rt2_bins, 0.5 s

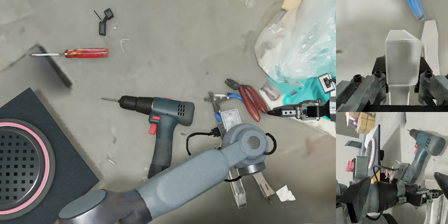R 323 -234 252, 31 88 -36, 20 -43 -88, 83. L 275 -130 63, 8 -2 -100, 0 -100 2, 22. Camera 141 76 1336, 22 -7 -97, -28 -96 0

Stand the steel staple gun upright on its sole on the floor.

0 128 128 128 128 128 128 45 128 128 123 128 128 128 255
